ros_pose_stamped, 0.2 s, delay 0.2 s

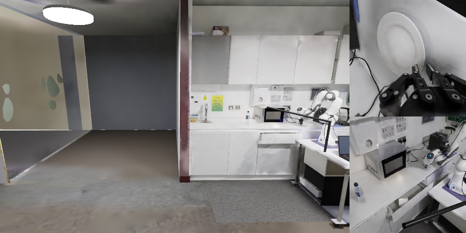R 112 -371 26, -45 -45 -77, 66 42 -63, 24. Camera 2028 2629 789, 2 -98 -21, -100 -2 0
pose: {position: {x: 0.1120, y: -0.3706, z: 0.0259}, orientation: {x: -0.433, y: -0.835, z: 0.324, w: 0.103}}
gripper: {position: 0.0240}

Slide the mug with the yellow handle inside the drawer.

pose: {position: {x: 0.1104, y: -0.3685, z: 0.0270}, orientation: {x: -0.431, y: -0.835, z: 0.325, w: 0.107}}
gripper: {position: 0.0245}
